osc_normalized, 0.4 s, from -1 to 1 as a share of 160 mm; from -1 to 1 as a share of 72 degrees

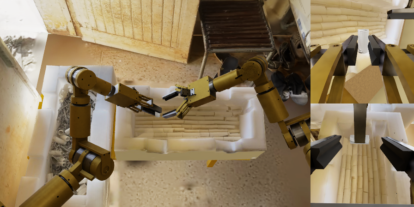R 507 -5 68, 1 71 -71, 100 -1 0, 67. L 504 32 41, 0 -71 -70, -1 -70 71, 17. Camera -14 50 1099, 46 -1 -89, 0 -100 1

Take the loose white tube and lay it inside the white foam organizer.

[-0.025, 0.133, -0.156, 0.002, -0.003, 0.012, -0.27, 0.000, 0.000, 0.000, 0.000, 0.000, 0.000, 1.00]
